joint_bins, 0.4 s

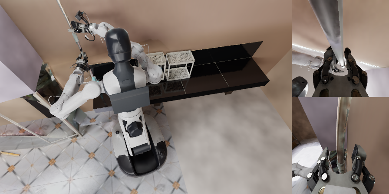R joints 13 -102 43 -67 -12 4 36, 430 282 781, 29 95 12, 96 -28 -8, 76. L joints 121 -23 -116 -132 -153 -5 -17, 438 273 513, 87 -42 28, 41 91 9, 21. Camera -772 68 1480, 52 -16 -84, -31 -95 -1

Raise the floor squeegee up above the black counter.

130 123 128 137 128 125 126 44 128 128 128 128 128 128 128 0
